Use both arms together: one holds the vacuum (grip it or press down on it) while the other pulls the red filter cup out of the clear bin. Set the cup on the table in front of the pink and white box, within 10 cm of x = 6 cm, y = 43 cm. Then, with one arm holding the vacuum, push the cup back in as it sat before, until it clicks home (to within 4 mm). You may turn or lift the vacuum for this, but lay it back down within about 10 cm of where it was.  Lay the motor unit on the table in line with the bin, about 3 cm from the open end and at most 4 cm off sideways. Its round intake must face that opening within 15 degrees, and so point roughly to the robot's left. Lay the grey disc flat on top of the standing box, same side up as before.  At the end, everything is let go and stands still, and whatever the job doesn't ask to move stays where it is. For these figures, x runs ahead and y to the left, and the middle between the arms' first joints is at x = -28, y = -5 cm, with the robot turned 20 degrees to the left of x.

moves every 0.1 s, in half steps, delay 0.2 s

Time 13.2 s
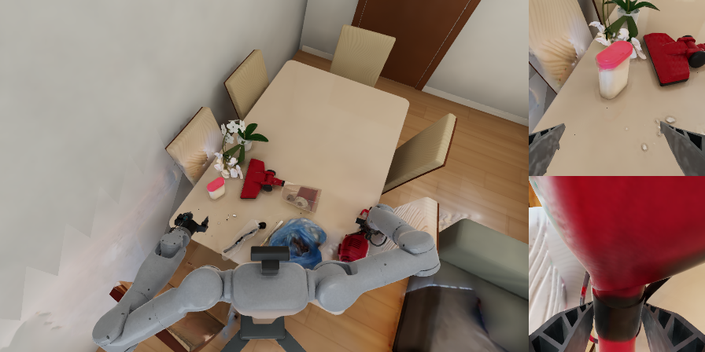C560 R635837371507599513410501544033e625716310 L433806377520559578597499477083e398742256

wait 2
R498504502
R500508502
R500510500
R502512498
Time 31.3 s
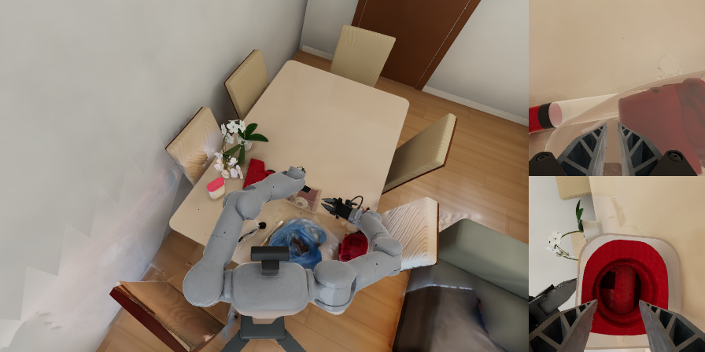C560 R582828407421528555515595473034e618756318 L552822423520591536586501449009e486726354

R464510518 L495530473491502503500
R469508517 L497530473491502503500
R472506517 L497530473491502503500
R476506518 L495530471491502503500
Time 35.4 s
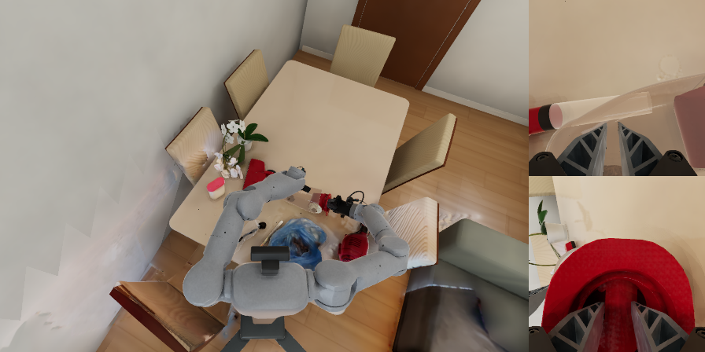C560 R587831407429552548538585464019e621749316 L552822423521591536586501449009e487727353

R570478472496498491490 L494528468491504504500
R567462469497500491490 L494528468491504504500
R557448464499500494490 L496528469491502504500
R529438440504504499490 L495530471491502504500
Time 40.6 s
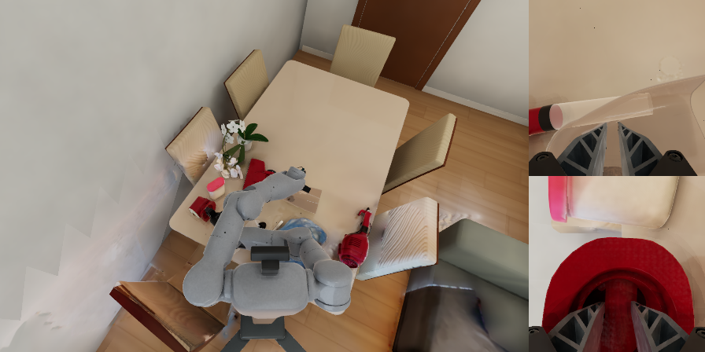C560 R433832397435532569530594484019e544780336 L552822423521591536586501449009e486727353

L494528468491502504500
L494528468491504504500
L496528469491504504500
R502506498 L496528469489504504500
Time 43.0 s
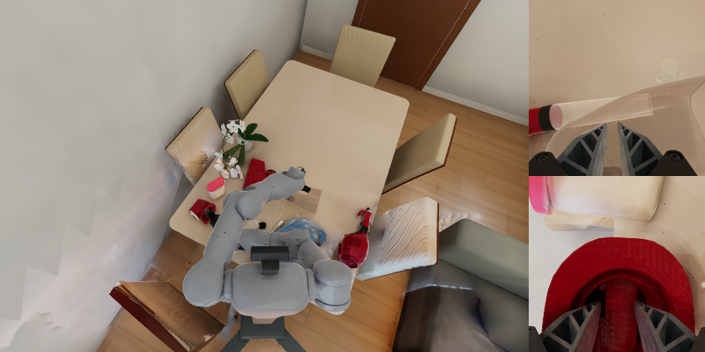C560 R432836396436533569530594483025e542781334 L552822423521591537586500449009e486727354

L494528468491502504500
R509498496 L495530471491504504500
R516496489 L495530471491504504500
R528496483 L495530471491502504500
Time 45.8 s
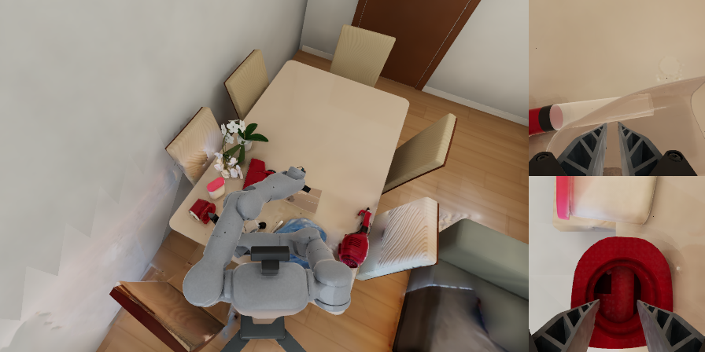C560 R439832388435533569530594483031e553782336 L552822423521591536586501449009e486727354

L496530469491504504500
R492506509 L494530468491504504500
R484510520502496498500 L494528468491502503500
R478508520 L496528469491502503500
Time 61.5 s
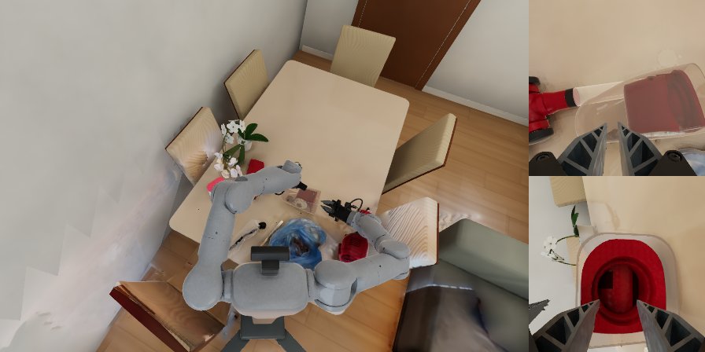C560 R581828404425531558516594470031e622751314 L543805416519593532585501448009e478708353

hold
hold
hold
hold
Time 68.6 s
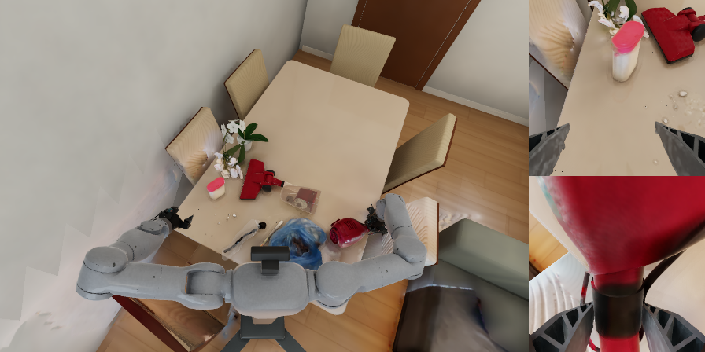C560 R642838375499600499468501595033e626735311 L417805378527570566593499462074e398695290

R491496517501538506490
R487496516501536506490
R481496513503536507490
R477496512503536507490
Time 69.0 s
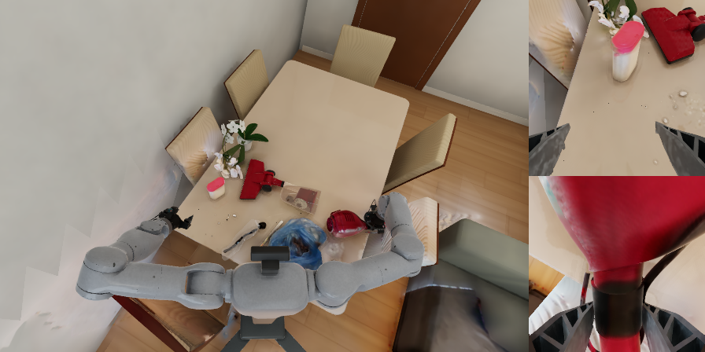C560 R641838376494600499496501600033e625735313 L417805378527570566593499462074e398695290

R474496508504536509490
R472496507504536509490
R470500507504536509490
R468504506504536509490
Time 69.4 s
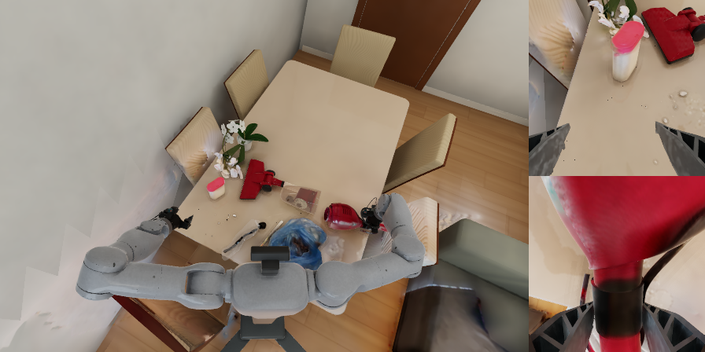C560 R637838377489599501523501597033e626735312 L417805378527570566593499462074e398695290

R469508503507536507490
R469510503507534507490
R482504501503518505490
R493498503
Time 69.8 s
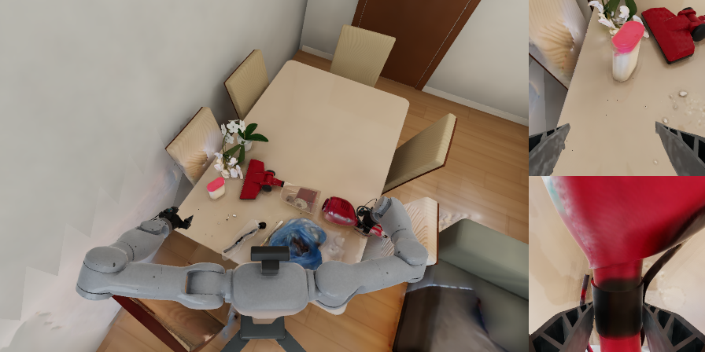C560 R631840377485599508548500588033e627735308 L417805378527570566593499462074e398695290

R497496506
R499496506
R499496506
R499496506
R499496506
R499496504
R499498504
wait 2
R500502502
R500506502
R500510500
R500512498
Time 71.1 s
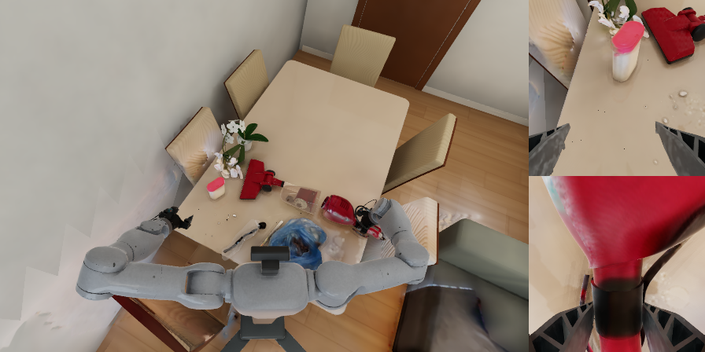C560 R629840378484598510552500585033e627735307 L417805378527570566593499462074e398695290

R501514496
R501514496
R500500500500500500490
R500500500
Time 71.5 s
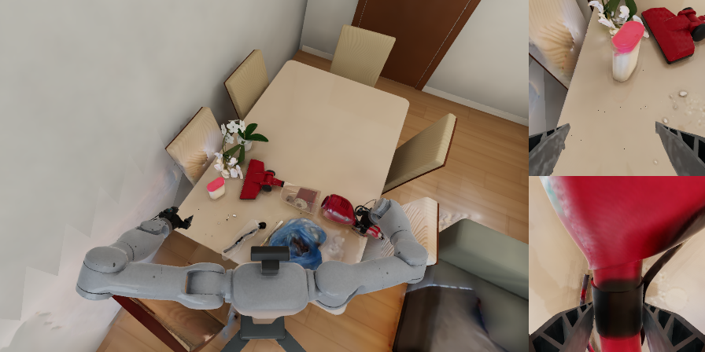C560 R629841379484598510552499585033e627736308 L417805378527570566593499462074e398695290

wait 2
R500500498500500500525
R500500498500500500525
R500500498500500500520
R501502496
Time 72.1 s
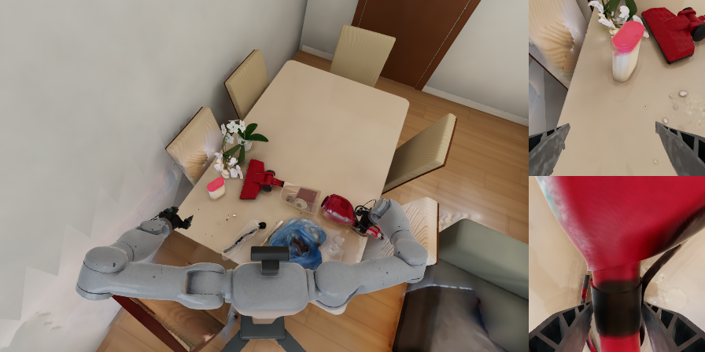C560 R629841379484598511552499585044e627736308 L417805378527570566593499462074e398695290

R501502496
R501502496
hold
R505478495
R509454494
R510430492
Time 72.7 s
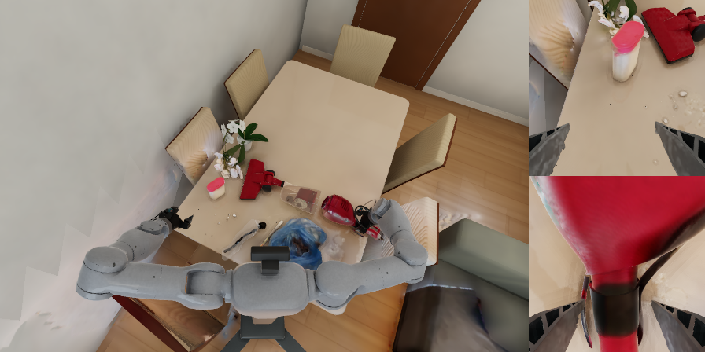C560 R629841378484598510552499585056e627735307 L417805378527570566593499462074e398695290

R507422485504500503500
R485446448509498516510
R465476412514496525510
R458500383515496529512
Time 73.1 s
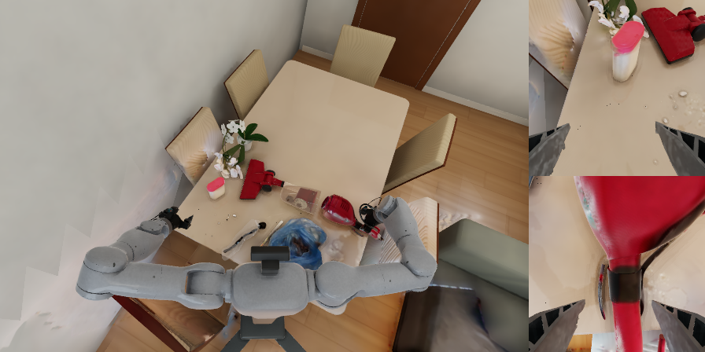C560 R629829375481597511551500586058e629732298 L417805378527570566593499462074e398695290

R454512374513496531508
R453516369511496530508
R450516373513496531505
R452516375513496531500
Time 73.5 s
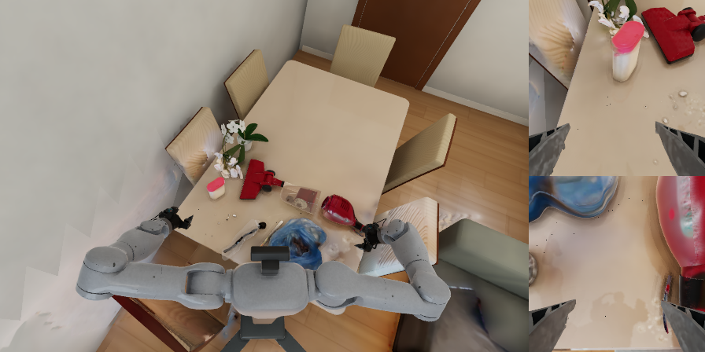C560 R618828354459589521546500589072e629728278 L417805378527570566593499462074e398695290

R452516375511496530500
R452528398509496526500
R454540418507498519500
R465548459502498511500
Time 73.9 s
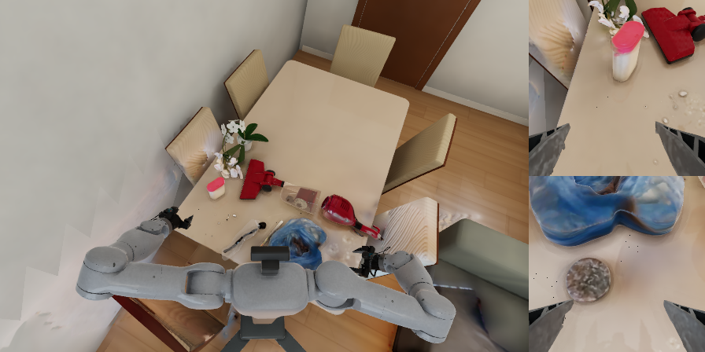C560 R607831330440574528542499591076e627724267 L417805378527570566593499462074e398695290

R473550491
R485530505
R492510501
hold
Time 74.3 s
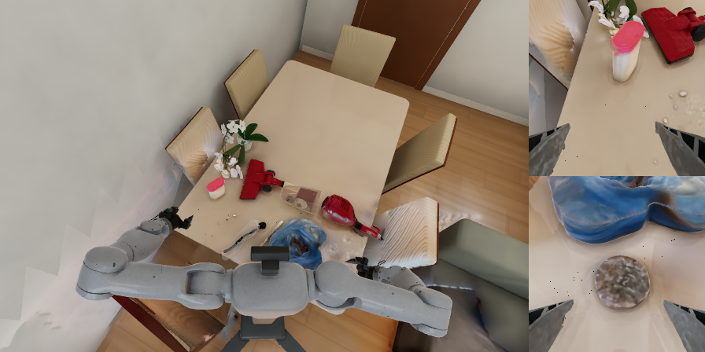C560 R600839323434569530542500591076e628726270 L417805378527570566593499462074e398695290

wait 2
R497502504
R493504505
R491506504
R491504503
R493504503
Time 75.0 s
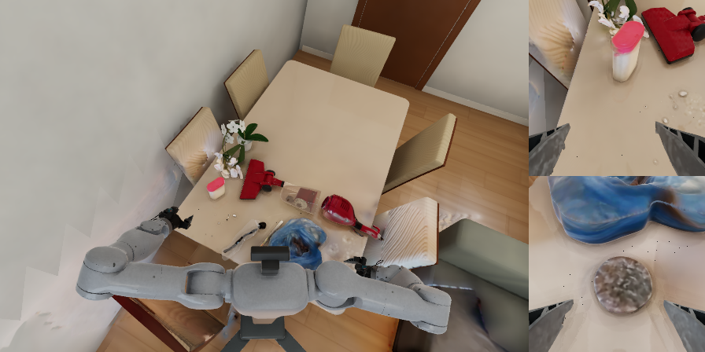C560 R599840324434570529541500591076e628727272 L417805378527570566593499462074e398695290

R493504505
R491504504
R491504504
R491504504
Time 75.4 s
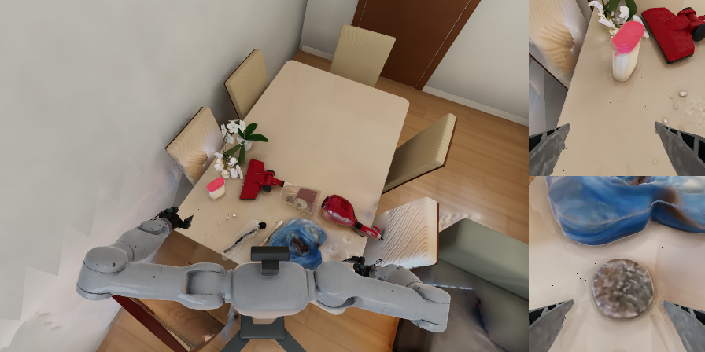C560 R598841325434570529541500591076e629727273 L417805378527570566593499462074e398695290

R491504504
R491504504
R491504503
R491504503
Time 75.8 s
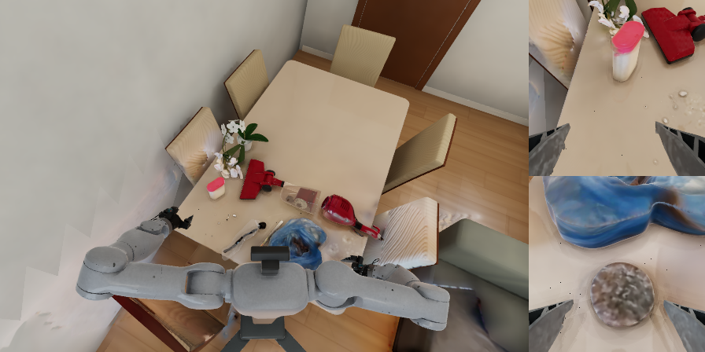C560 R596842326434570529541500591076e629728274 L417805378527570566593499462074e398695290

R491504504
R491504504
R491504503
R493504503
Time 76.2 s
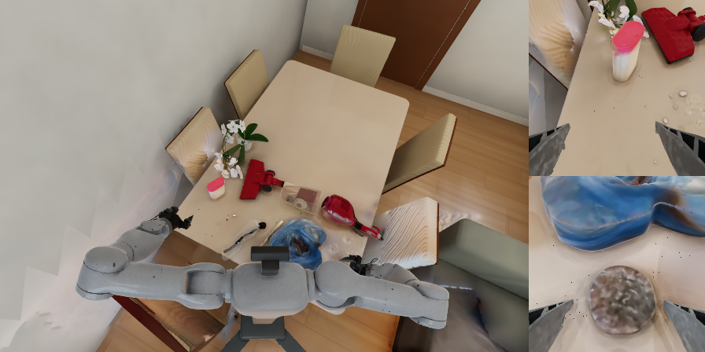C560 R595843326434570529541500591076e629728275 L417805378527570566593499462074e398695290

R491504504
R491504504
R493504503
R495506503
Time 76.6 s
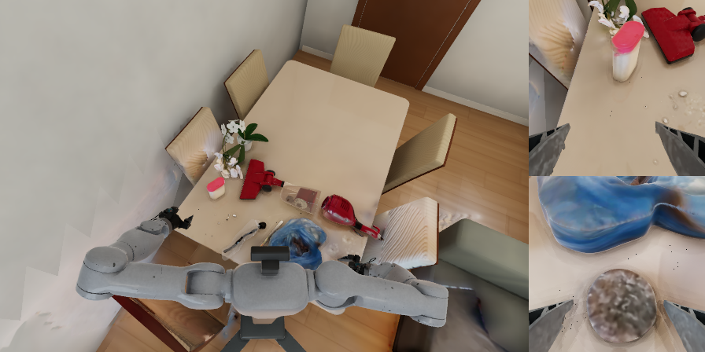C560 R594844327434570529541500591076e629728276 L417805378527570566593499462074e398695290

R495508503
R498510502
R498510502
R500510500
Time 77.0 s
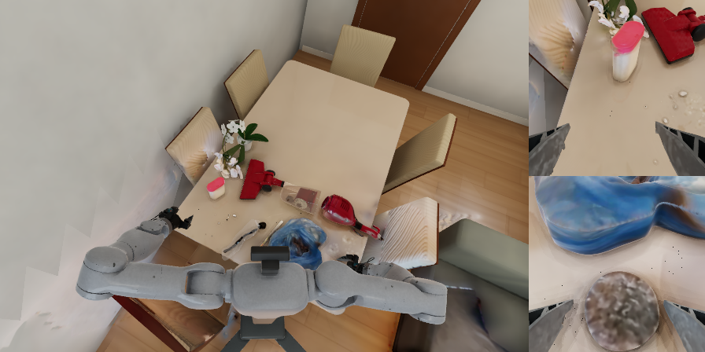C560 R593845327434570529541500591076e629729278 L417805378527570566593499462074e398695290

R500508500
R500510498
R500512498
R500500500500500500500
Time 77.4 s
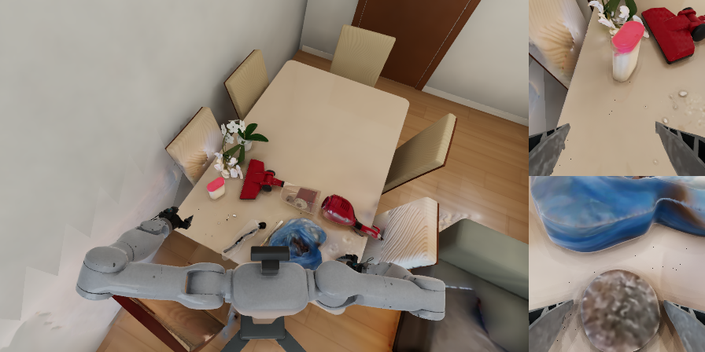C560 R592846328434569530541500591076e630730280 L417805378527570566593499462074e398695290

R500500500
hold
hold
R500500500500500500460
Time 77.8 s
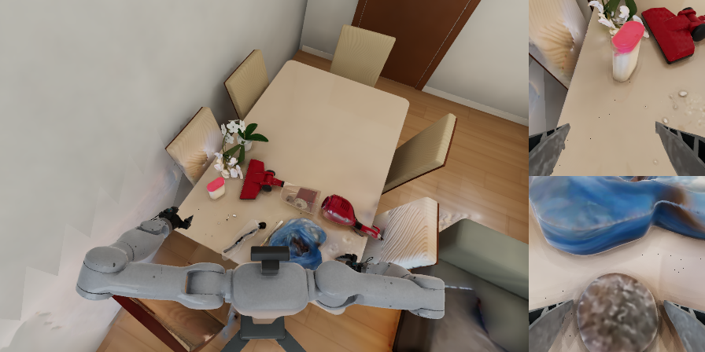C560 R592846329434569530541500591076e630730281 L417805378527570566593499462074e398695290

R500500500500500500460
R500500498500500500460
R500500498500500500460
R500500498500500500460
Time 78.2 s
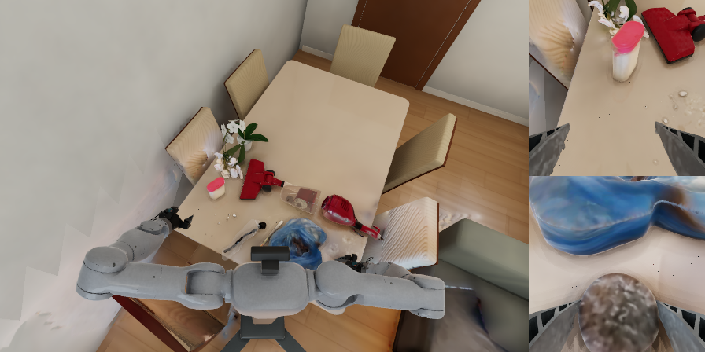C560 R592846329434569530541499591061e630730281 L417805378527570566593499462074e398695290

R500500500500500500460
R502476498
R504450499
R504422509
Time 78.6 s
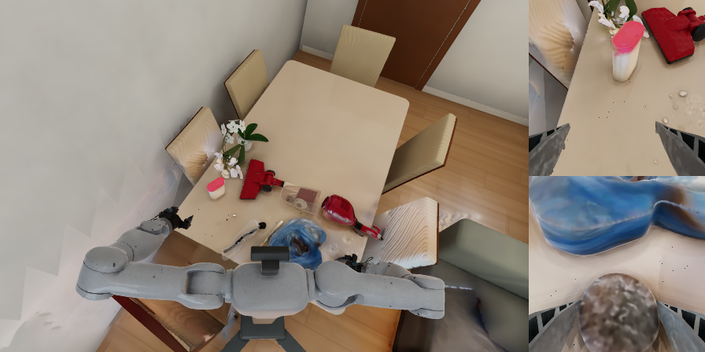C560 R592846328434569529541500591061e629729279 L417805378527570566593499462074e398695290

R502408511
R482410523
R463420538
R452440540
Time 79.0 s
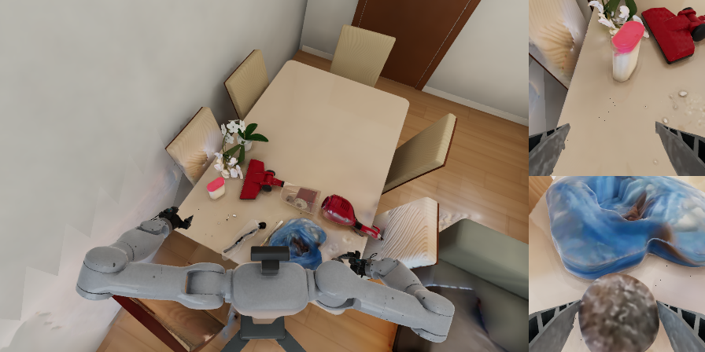C560 R591831329434569529540500591061e627724266 L417805378527570566593499462074e398695290

R455460536
R440470542
R426472552500502500490
R402472559502504502490
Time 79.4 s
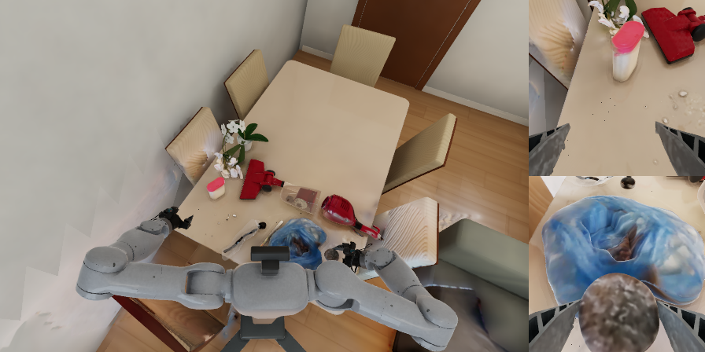C560 R582820337434569530542500591061e625722262 L417805378527570566593499462074e398695290

R387474565502506502490
R377476561502506502490
R376480559504506503490
R374484556502506502490
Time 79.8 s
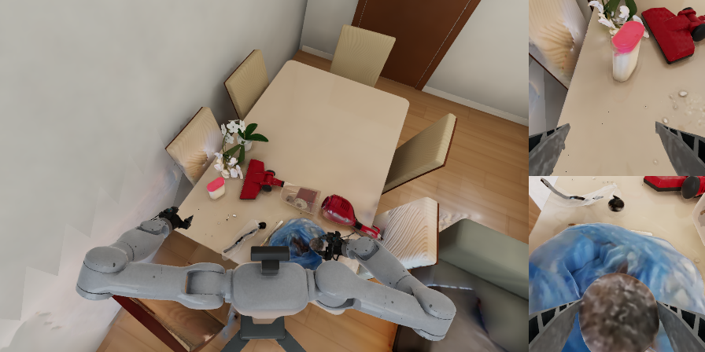C560 R564816349437570534548501588060e627725270 L417805378527570566593499462074e398695290

R373486552500506502490
R369486551502506502490
R369488551502504502490
R369486551502504502490
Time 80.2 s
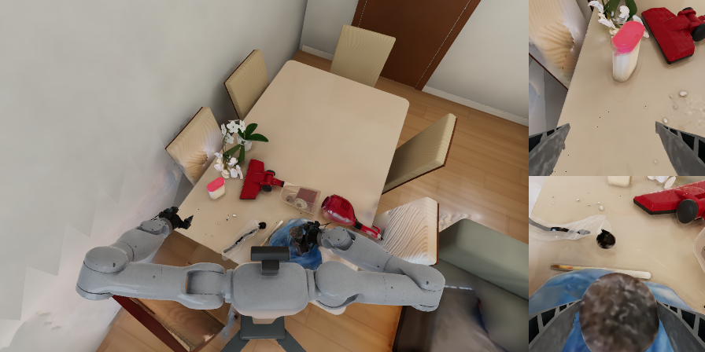C560 R538814363441570541557500582060e629732294 L417805378527570566593499462074e398695290

R372486554502504500490
R375490550502504500490
R377492551502506502490
R382492548500506502490
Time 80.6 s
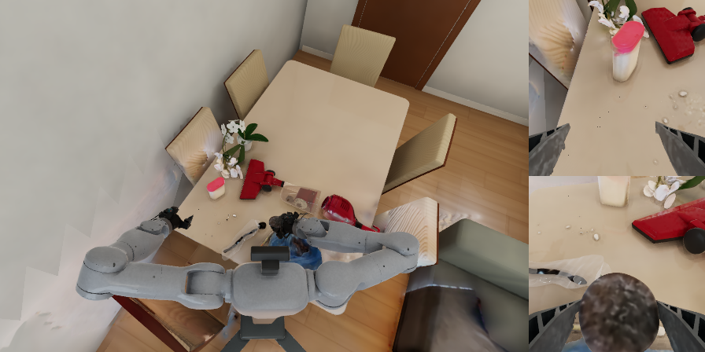C560 R515812375444570545563500578060e620739322 L417805378527570566593499462074e398695290

R386492548500506502490
R387492551502508502490
R391494551502508502490
R395494550502508502490
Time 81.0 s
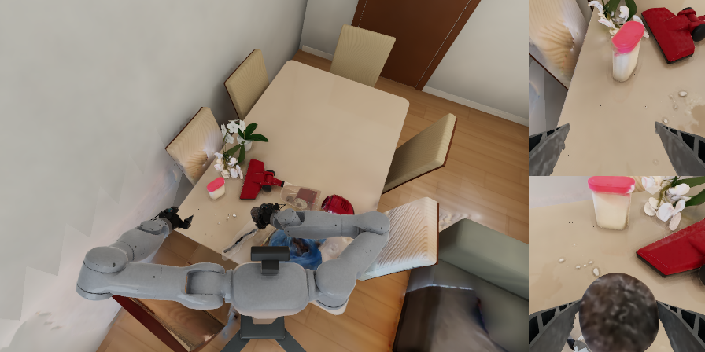C560 R494811386448570550569500572060e602746341 L417805378527570566593499462074e398695290

R399494551500508500490
R402496549500508502490
R406496550502510502490
R421498541500508502490
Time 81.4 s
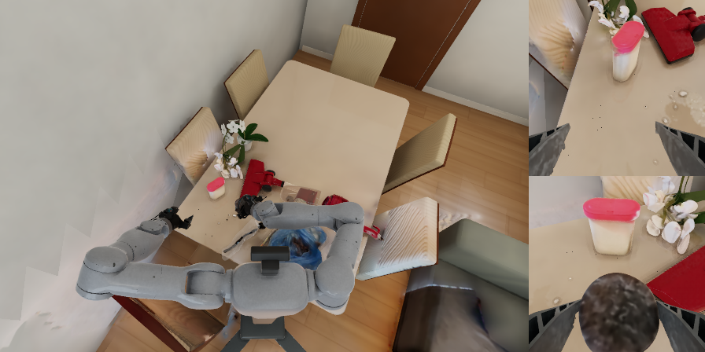C560 R477811396451569553573500568060e585750351 L417805378527570566593499462074e398695290

R431496530500506502490
R462496518
R483498503
hold
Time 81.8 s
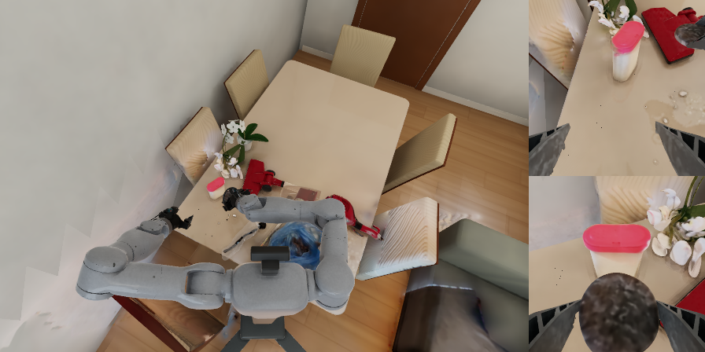C560 R464810404454569556577500564060e570752355 L417805378527570566593499462074e398695290

hold
hold
R485502516
R472504533
R461502546
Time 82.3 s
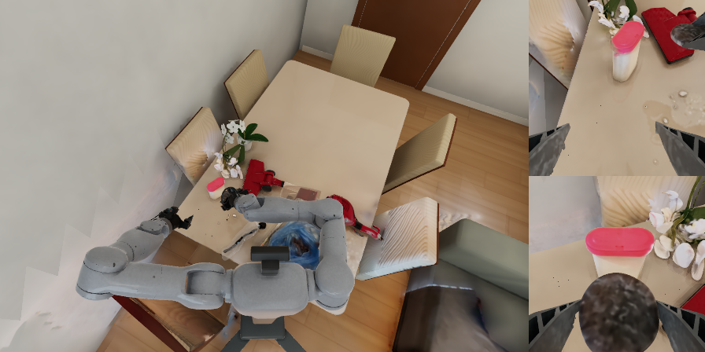C560 R462811405454569556577500564060e568752355 L417805378527570566593499462074e398695290

R458500553
R455500555
R455500555500502498490
R459504547
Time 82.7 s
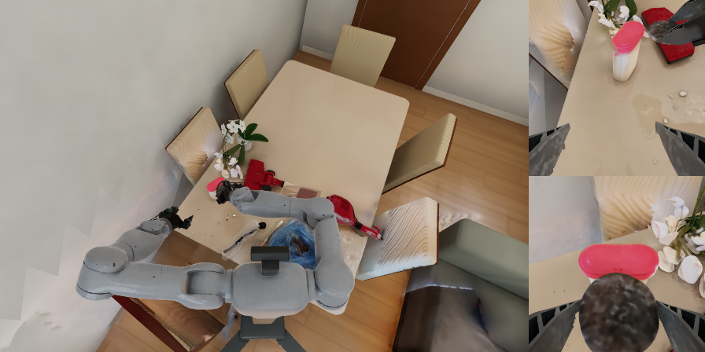C560 R455812414454569555577501564060e559752356 L417805378527570566593499462074e398695290

R460506542
R468510533
R473512528
R483508515
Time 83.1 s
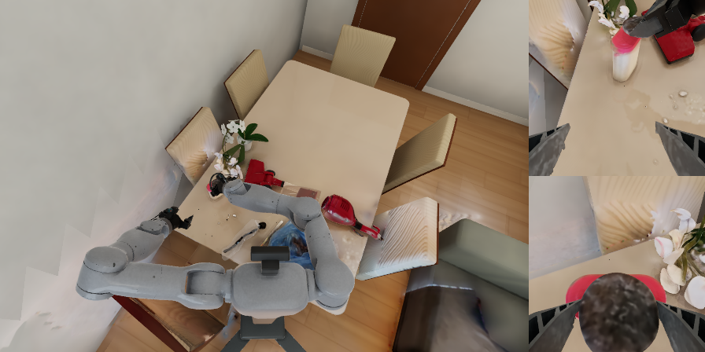C560 R448814424454570555578500563060e547751355 L417805378527570566593499462074e398695290

R493504503
hold
hold
R500506500
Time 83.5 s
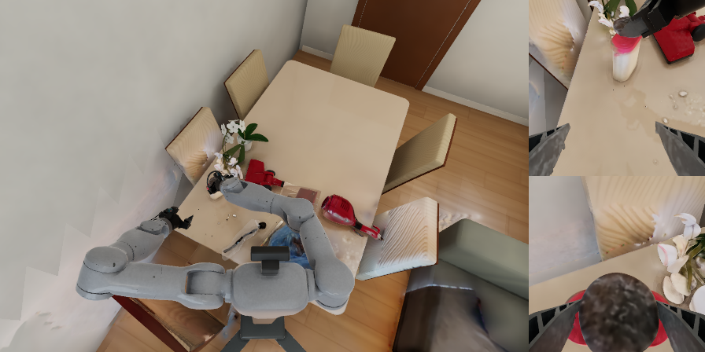C560 R445815427455569556578500563060e541751354 L417805378527570566593499462074e398695290

R500510500
R500510500
R500510500
R500510500
R500510500
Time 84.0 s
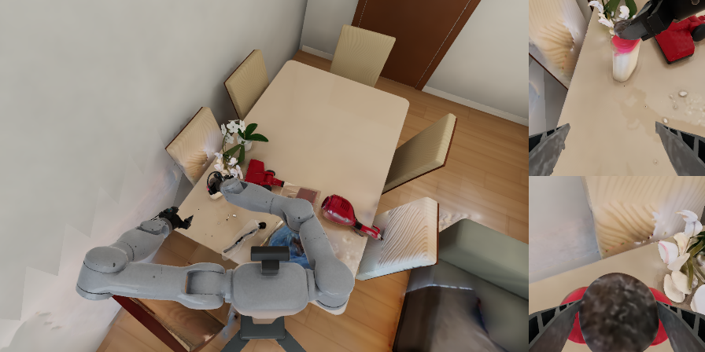C560 R445816427455570556577500563060e541751354 L417805378527570566593499462074e398695290

R498508500
R500510498
R500500500
hold
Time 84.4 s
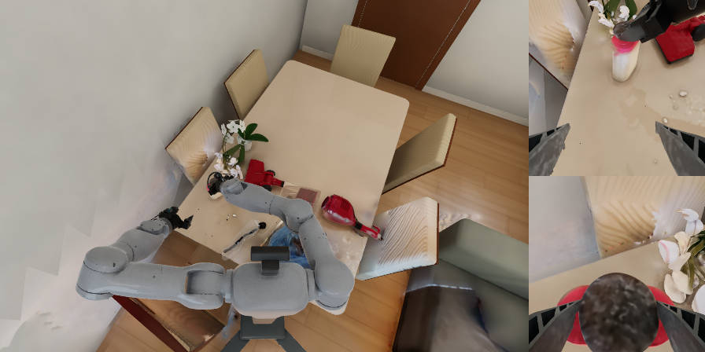C560 R445817427454569556578500563060e540752353 L417805378527570566593499462074e398695290

hold
hold
R500500500500500500517
R500500500502500500517
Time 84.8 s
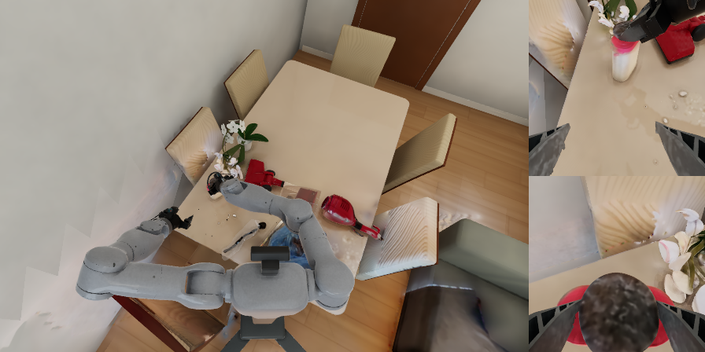C560 R445817427455569556577500563060e540752353 L417805378527570566593499462074e398695290

R500500500502500500514
hold
hold
hold
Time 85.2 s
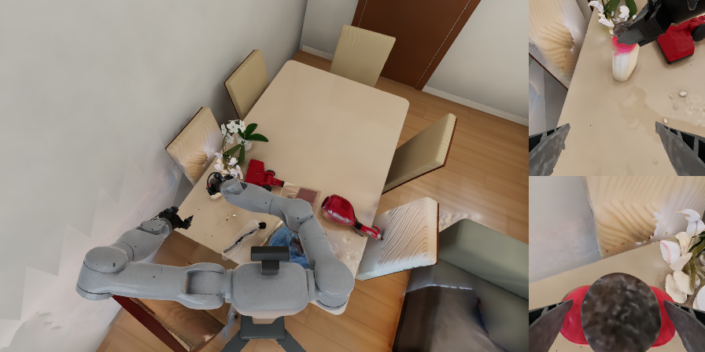C560 R445817427454569556577500563076e540751354 L417805378527570566593499462074e398695290

hold
R505482493
R511464486
R531452465
R548452446
R561456432
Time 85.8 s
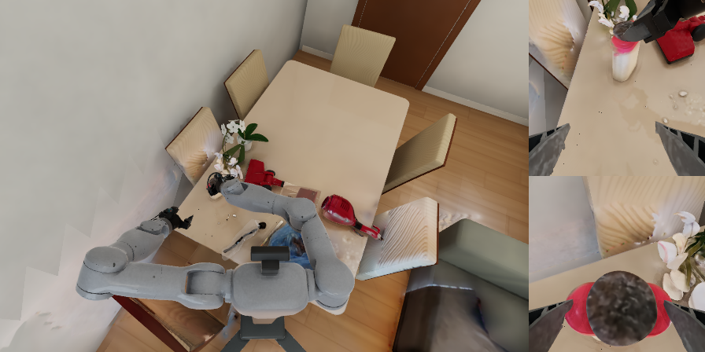C560 R447813424455569556578499563076e545751355 L417805378527570566593499462074e398695290

R566456429
R555462441
R543468455
R522482478
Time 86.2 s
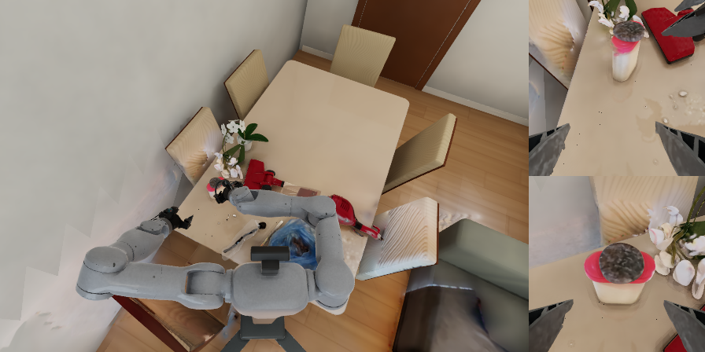C560 R458805410455569556577499563076e562749357 L417805378527570566593499462074e398695290

R507492495
R502496502
R500496502
R500496502
